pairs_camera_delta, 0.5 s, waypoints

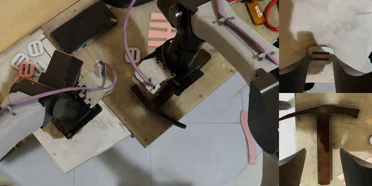R 75 -30 864, -31 62 72, -72 -65 24, 61. L -159 71 888, 23 16 96, 65 71 -27, 41. Camera 882, 0 -34 -94

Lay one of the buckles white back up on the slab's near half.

R: position x=+1 y=+3 z=+7 rotation rx=-0.1 ry=-0.2 rz=+0.0 grip=-1 | L: position x=+1 y=-3 z=-1 rotation rx=+0.8 ry=-0.4 rz=-0.5 grip=+17
